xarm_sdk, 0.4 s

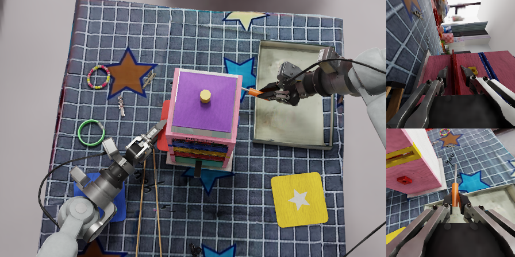R 535 -155 82, 8 65 -75, 95 -27 -13, 16. L 436 88 97, 77 -64 -1, 0 0 100, 30. Camera 137 3 1155, 27 1 -96, 4 -100 0
right.set_servo_cartesian([534.7, -155.2, 81.9, -170.2, -40.3, 67.7])
right.set_gripper_position(136)
left.set_servo_cartesian([435.6, 88.0, 97.1, 90.3, 0.0, 50.0])
left.set_gripper_position(253)

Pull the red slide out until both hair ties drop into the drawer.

right.set_servo_cartesian([567.0, -93.6, 70.5, -170.5, -40.1, 64.8])
right.set_gripper_position(0)
left.set_servo_cartesian([435.6, 88.4, 96.9, 90.3, -0.1, 50.1])
left.set_gripper_position(250)
